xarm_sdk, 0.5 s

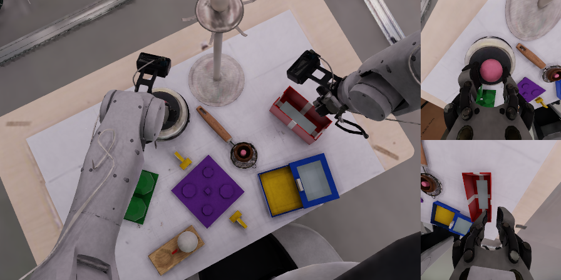R 340 -327 110, 24 9 -97, 34 -94 0, 20. L 498 15 92, 22 -19 -96, -64 -77 0, 47. Camera 230 20 1024, 16 -8 -98, -46 -89 0
right.set_servo_cartesian([340.5, -327.1, 110.0, -179.9, -15.1, 20.1])
right.set_gripper_position(140)
left.set_servo_cartesian([497.9, 14.6, 92.3, 180.0, -16.9, -39.8])
left.set_gripper_position(332)

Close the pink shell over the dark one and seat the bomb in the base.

right.set_servo_cartesian([340.4, -327.1, 110.0, -179.9, -15.1, 20.1])
right.set_gripper_position(138)
left.set_servo_cartesian([498.2, 13.3, 108.1, 179.9, -17.4, -40.1])
left.set_gripper_position(295)
